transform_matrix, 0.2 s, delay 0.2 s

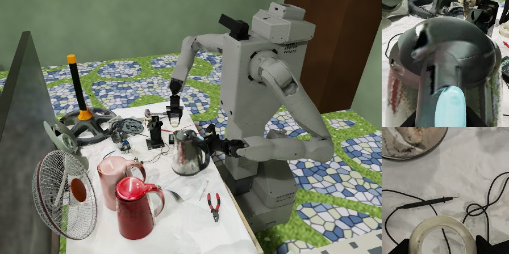R 403 -116 179, 24 66 -71, 95 -32 2, 47. L 365 184 239, 56 -78 -26, -81 -58 0, 30. Camera 793 1271 1131, -27 -78 -56, -94 33 0
right matrix: 0.214 0.947 0.240 0.403 0.678 -0.321 0.661 -0.116 0.703 0.021 -0.711 0.179; gripper: 0.047
left matrix: 0.151 -0.811 0.565 0.365 -0.209 -0.585 -0.784 0.184 0.966 0.000 -0.258 0.239; gripper: 0.030

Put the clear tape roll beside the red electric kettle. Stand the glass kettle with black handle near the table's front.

right matrix: 0.186 0.965 0.182 0.415 0.681 -0.261 0.684 -0.051 0.708 -0.004 -0.706 0.182; gripper: 0.002
left matrix: 0.163 -0.856 0.491 0.348 -0.210 -0.517 -0.830 0.179 0.964 0.032 -0.264 0.213; gripper: 0.000
